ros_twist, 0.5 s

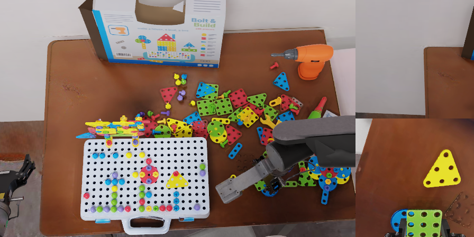R 247 -211 32, 0 0 -100, 100 7 0, 44. L 466 329 168, 79 -18 -59, -24 -97 -2, 70. Camera 120 67 1089, 31 -12 -94, -36 -93 0

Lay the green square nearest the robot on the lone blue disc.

right_twist: {linear: {x: -0.025, y: -0.012, z: -0.001}, angular: {x: 0.00, y: 0.00, z: -0.32}}
right_gripper: {position: 0.033}
left_twist: {linear: {x: 0.000, y: 0.000, z: 0.000}, angular: {x: 0.00, y: 0.00, z: 0.00}}
left_gripper: {position: 0.070}
